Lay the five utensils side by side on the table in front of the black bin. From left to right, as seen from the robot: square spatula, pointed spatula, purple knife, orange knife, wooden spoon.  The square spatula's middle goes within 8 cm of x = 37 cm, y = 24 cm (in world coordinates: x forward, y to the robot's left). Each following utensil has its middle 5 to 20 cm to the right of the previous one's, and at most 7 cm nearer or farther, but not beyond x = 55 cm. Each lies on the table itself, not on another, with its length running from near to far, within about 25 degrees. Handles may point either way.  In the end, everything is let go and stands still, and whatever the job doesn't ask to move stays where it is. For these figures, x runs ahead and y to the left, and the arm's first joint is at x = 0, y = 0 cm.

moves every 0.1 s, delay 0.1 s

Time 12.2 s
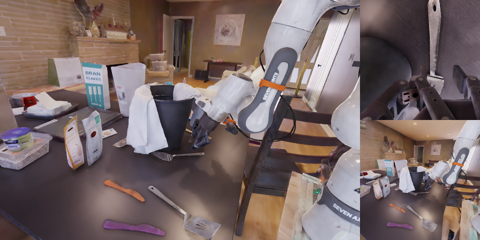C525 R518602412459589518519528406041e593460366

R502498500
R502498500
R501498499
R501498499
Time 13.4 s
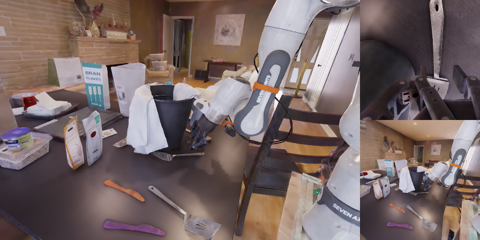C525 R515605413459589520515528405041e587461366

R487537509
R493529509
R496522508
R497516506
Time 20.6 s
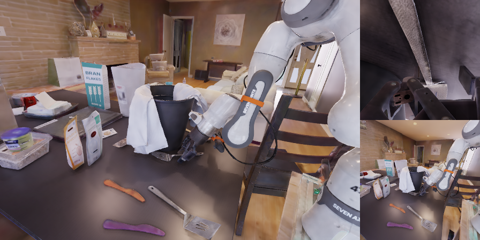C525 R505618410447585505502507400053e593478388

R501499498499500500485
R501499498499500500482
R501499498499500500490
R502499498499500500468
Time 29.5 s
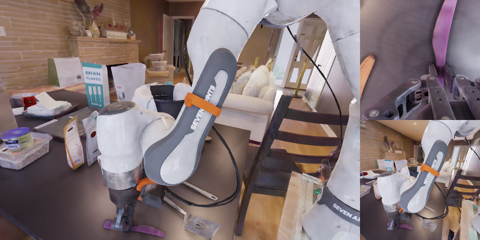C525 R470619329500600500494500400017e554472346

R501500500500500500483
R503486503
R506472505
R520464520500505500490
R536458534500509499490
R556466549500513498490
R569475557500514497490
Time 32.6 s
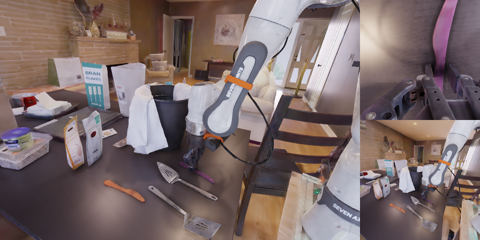C525 R520618392500600500443500418032e579461360

hold
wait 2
R501487494
R502475488
R489467472
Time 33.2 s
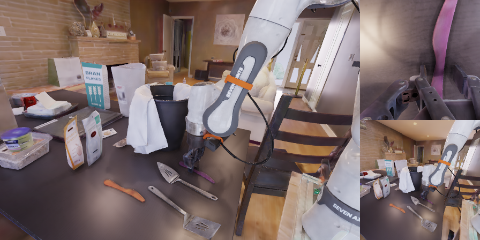C525 R520618392500600500443500418041e579461360

R479462458
R465466449500499498500
R454472446500498497500
R443477451499497497500
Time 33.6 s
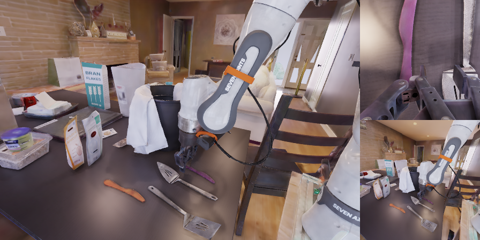C525 R509610382497600501444499417041e579458353

R435480458499496497500
R430483466499495497506
R427488470498495497506
R430494474498495496508
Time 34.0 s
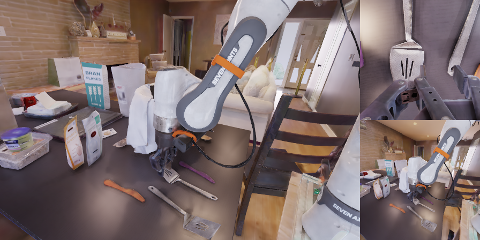C525 R489603369497600502449500414045e574459349

R433499477498495496500
R445504482498496496500
R455508486498497497500
R473508492498499497500
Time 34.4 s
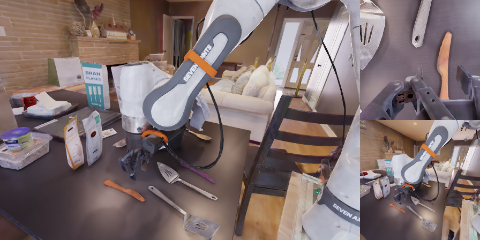C525 R470602361497600501453500412050e565464350

R487506497499499496500
R497502500499500496500
R501499501500500497500
R503498500500500497500
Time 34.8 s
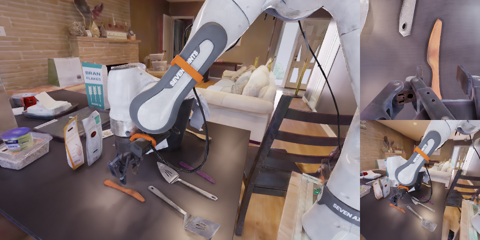C525 R464604360497600500454499411050e561468352

R504497499500500497500
R503498499
R502498498
R501499498
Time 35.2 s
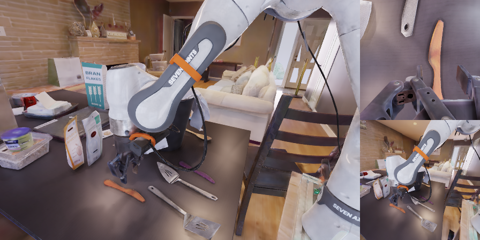C525 R464604361499600500454500411050e560468352

R501499498
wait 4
R501512500
R502525500
R501536500
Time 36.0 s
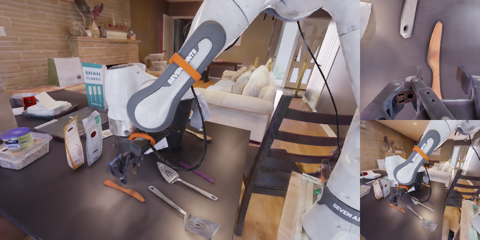C525 R464603360500600500454500411050e560468352

R499544501
R496540502
R493533502
R492521502
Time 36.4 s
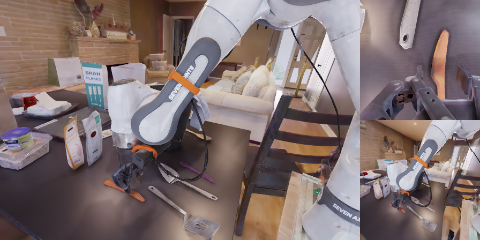C525 R467614360503600499453501411050e556473355

R491513502501500503500
R492507502501500503500
R492504502501500503500
R493504502501500503500
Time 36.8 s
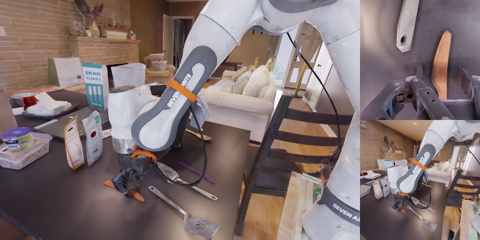C525 R467618359503600499453500412050e554475356

R494504502501499503500
R494504502501499503500
R496504501
R497503501
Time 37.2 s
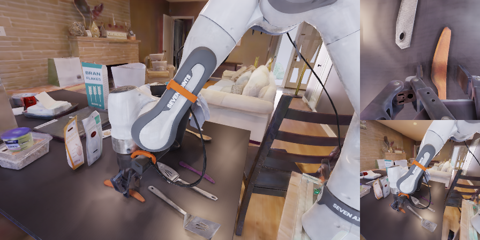C525 R465618360501600500454500411050e554476356

R499502501
R500501501500500500489
R500500500500500500489
R500499500500500500460
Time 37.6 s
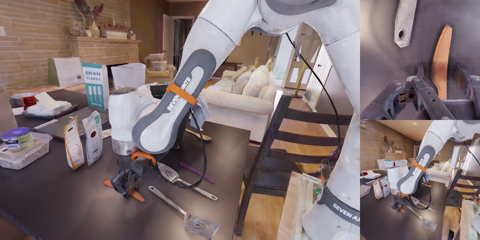C525 R465619360500600500454500411043e554476355

R500499500500500500461
R500499500500500500463
R500499500500500500474
R500499500500500500477
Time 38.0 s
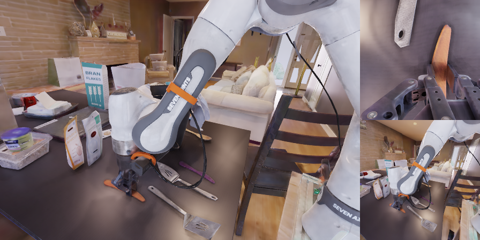C525 R465619360500600500454500411023e554476355

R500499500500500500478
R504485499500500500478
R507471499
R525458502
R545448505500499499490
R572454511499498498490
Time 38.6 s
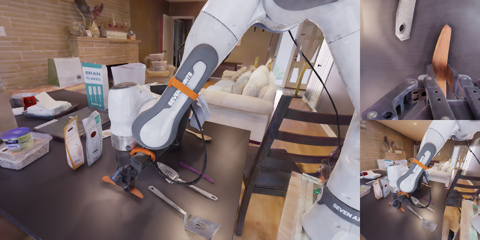C525 R464614361498600501454500411023e557473355

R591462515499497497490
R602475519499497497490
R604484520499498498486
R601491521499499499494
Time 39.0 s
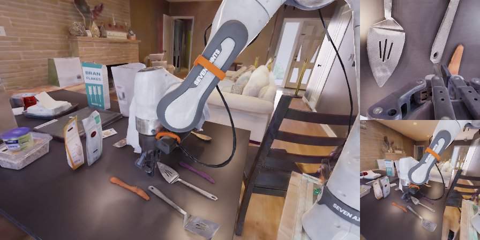C525 R484605367500600500454500411003e570462352

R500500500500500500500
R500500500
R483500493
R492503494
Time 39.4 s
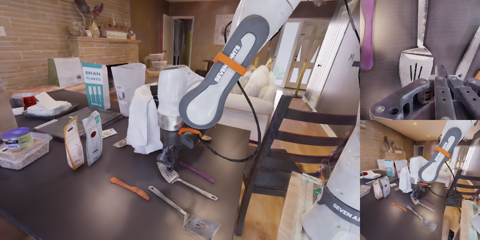C525 R496604371500600501454501411000e577457349

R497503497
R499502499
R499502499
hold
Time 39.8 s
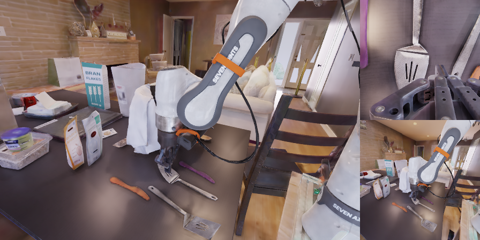C525 R495604371500600501455501411000e576458350

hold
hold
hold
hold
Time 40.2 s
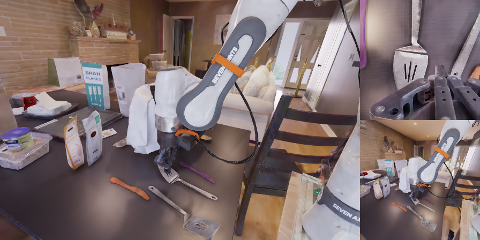C525 R494605370500600501455500411000e576458350

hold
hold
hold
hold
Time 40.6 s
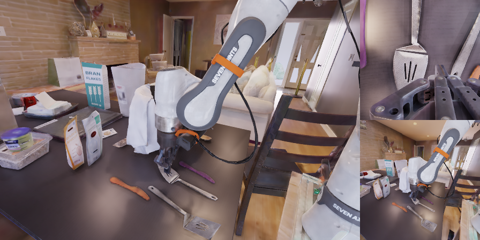C525 R494605370500600500454500411000e576458350

hold
R487499494500500501514
R473498488501500504514
R450498480503500507524
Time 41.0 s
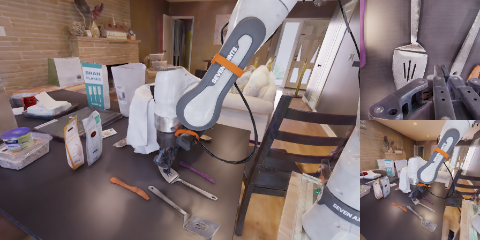C525 R493604370499600501454500411008e575458350

R433499475503500510515
R424501479504498511528
R422503488504497511519
R433506502503495510511
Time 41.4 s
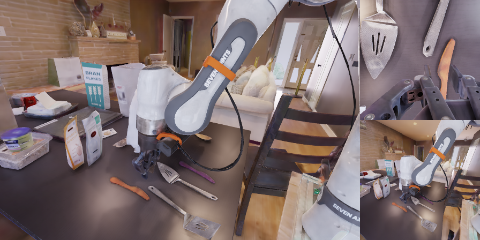C525 R476602363491599505456500410036e570461351

R443508512503495508500
R463509513502496506500
R478508510501498504500
R488505504501498502500
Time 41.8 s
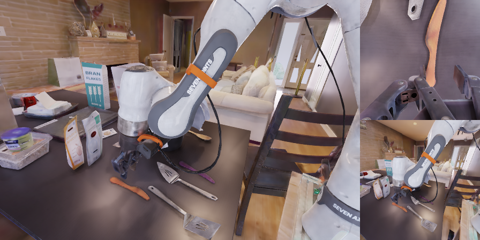C525 R461603365484598507459499409043e563467353

R493503501
R495501500
R497501500
R498501500
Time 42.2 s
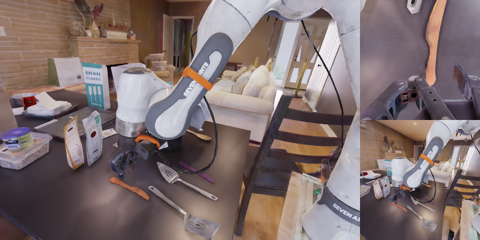C525 R459604366483598507460499409043e561468354

hold
hold
hold
hold
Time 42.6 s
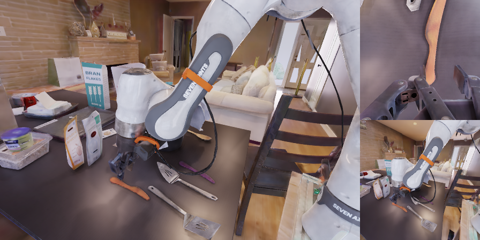C525 R459604366482598507460500408043e561468353

hold
hold
hold
R499511502500500501500
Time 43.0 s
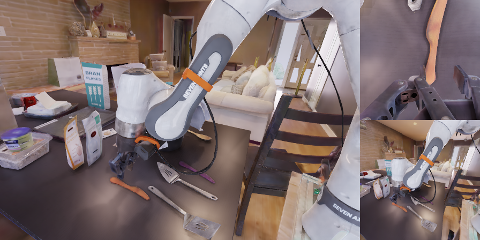C525 R459604366482598508461500408043e561469353

R498523504
R496534504
R493540504
R491535502
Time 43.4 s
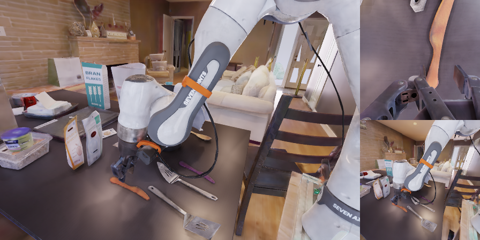C525 R459610367481598507462500407043e558471354

R489527502
R490516501
R491508502
R493502502
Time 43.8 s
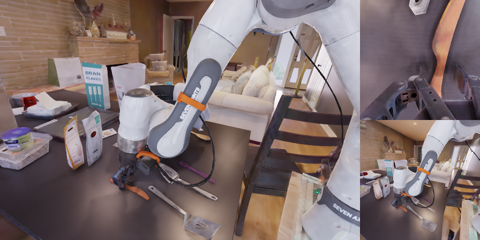C525 R458618367482598506463499407043e553477356

R495500501
R497499501
R497500501
R498500500
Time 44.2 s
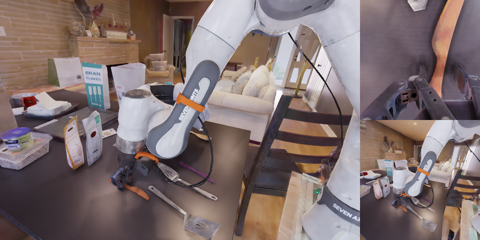C525 R457619367481598507462499407043e553477356

hold
R500501500500500500495
R500501501500500500495
R501500501500500500490
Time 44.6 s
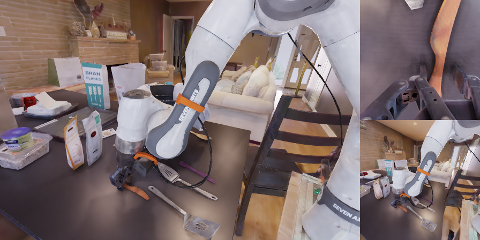C525 R456619367481598507461499408041e553477356

R500500501500500500493
R500500500500500500464
R501500499500500500469
R501500499500500500472
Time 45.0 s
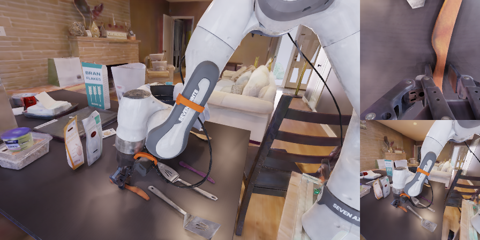C525 R456619368481598508461500408024e553478356

R501501499500500500481
R501500499500500500481
R501500499500500500481
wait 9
R505487494
R509475489
R526460487
R541446488500503500490
